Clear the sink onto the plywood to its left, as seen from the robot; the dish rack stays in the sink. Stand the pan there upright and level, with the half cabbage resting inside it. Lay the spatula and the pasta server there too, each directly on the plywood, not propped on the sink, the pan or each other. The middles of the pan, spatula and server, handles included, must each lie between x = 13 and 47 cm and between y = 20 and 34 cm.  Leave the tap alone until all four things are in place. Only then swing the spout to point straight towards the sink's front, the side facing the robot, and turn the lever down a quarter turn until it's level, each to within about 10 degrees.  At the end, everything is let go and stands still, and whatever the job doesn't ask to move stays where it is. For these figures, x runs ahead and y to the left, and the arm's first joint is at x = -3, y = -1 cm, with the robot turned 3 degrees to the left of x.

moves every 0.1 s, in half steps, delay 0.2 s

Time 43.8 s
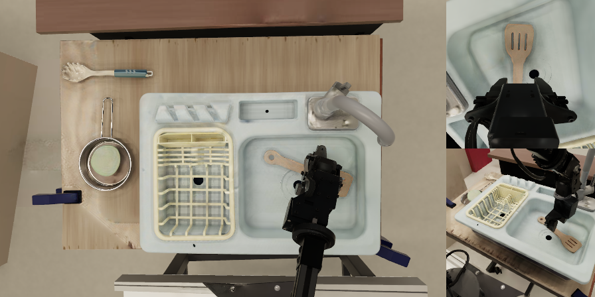C594 R519684232501600496532503595039

R504496505
R504496505
R504496505
R504496505
R502498504
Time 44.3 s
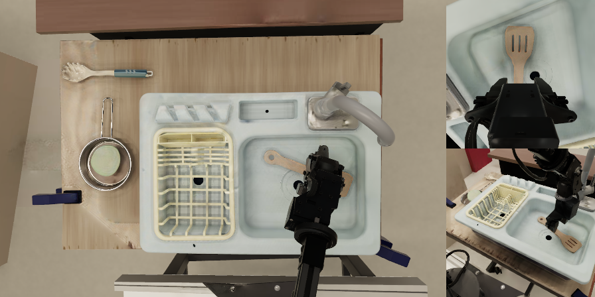C594 R520684232501600497533503595039

hold
hold
hold
hold
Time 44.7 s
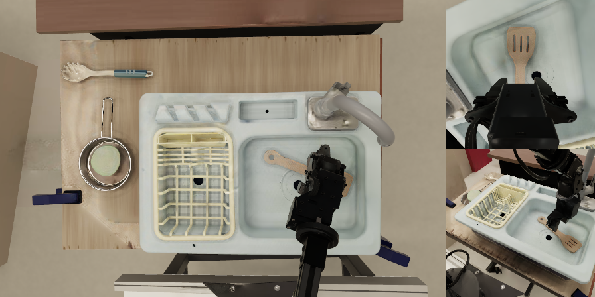C594 R520684232500600497533502594039

R499518497
R496538491
R493546489
R493546484
R495534490
R495524490
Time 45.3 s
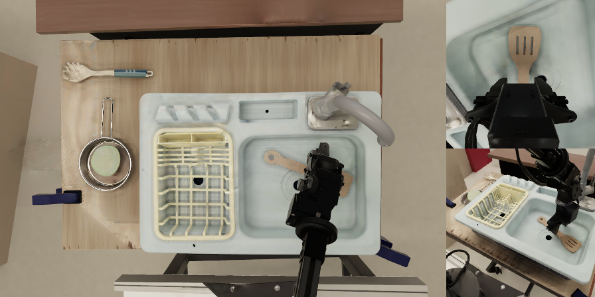C594 R520691233501600500534500594039

R495512492497500501461
R495506492497500501461
R497504493499500502476
R497504493497498501481
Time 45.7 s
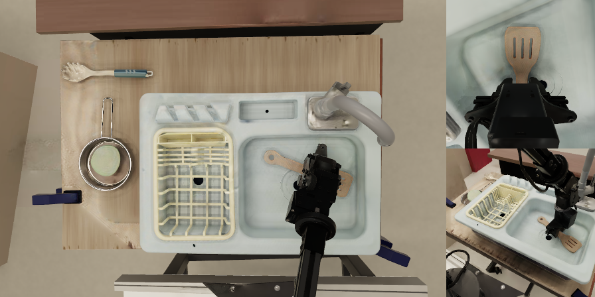C594 R520693233501600499534500594020

R496504495497500501481
R497504493497500501481
R496484495
R498464496
R493446500
R489434507
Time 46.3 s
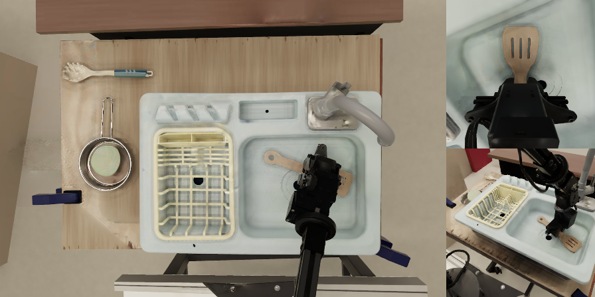C594 R519692231500600497534503594020

R480432509
R473432509
R479456508505498499490
R492478509505496499490
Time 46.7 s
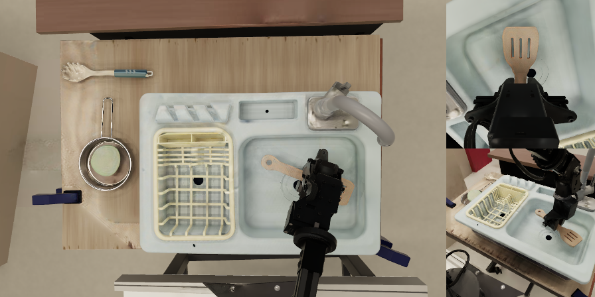C594 R517681230499600496537504593020

R500492504
R501492505
R501492505
R502494504
R501494503
R501494503
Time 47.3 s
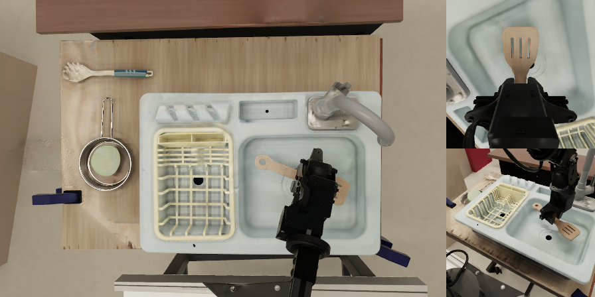C594 R516679231499600497536503593020

R499496502
hold
hold
hold
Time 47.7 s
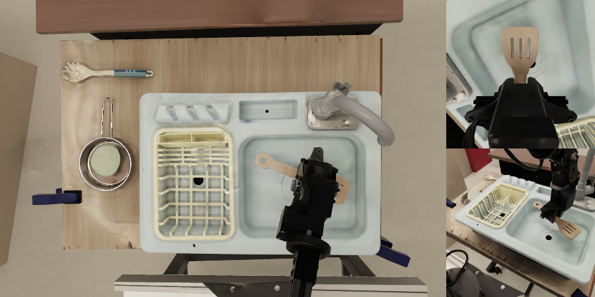C594 R516678232499600498536502593020

R478482494
R458466488500496500490
R443460486501492498490
R438468483501492498490
R431478479500492500490
R428486475498492499490
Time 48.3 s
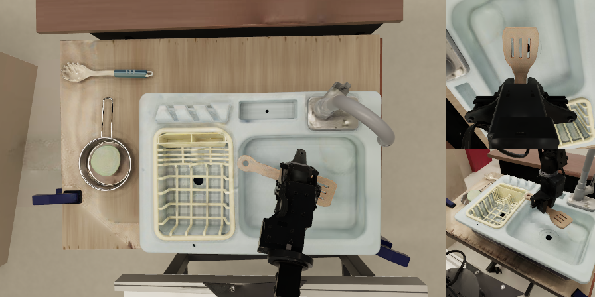C594 R506670231499600500533500594020

R428492475498492499490
R430498476498492499490
R430502474498490499490
R428504475498490499490
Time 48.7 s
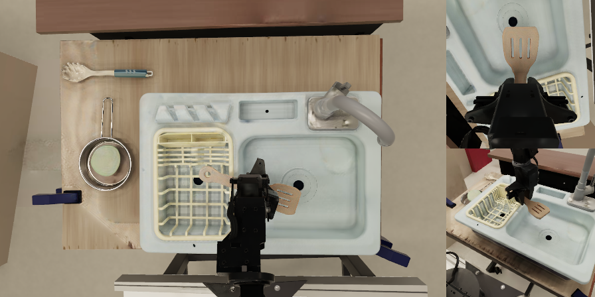C594 R491667227499600500529500596020

R430506474497492498490
R428506475497490498490
R430506474497490498490
R430506476498490499490
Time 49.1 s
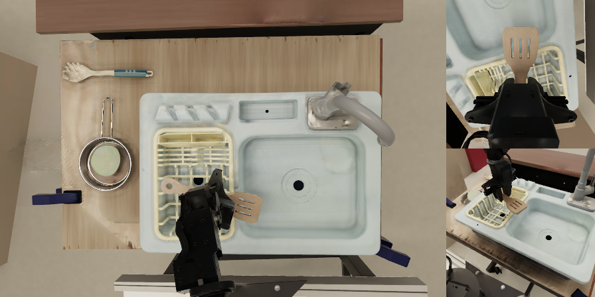C594 R477667223498600500524500597020

R429506478499492497490
R429508478499492497490
R427504481499490497490
R430504481499490497490
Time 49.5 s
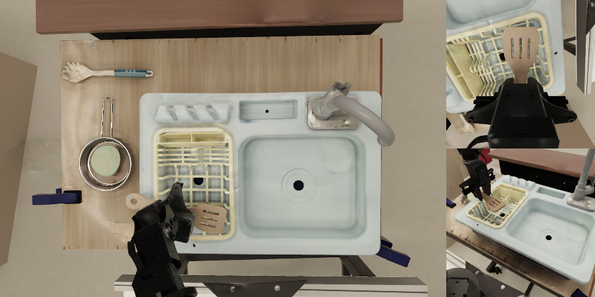C594 R463668217499600499520501598020

R428506480498490499490
R428504480498492499490
R428508480499492497490
R426508479501492498490
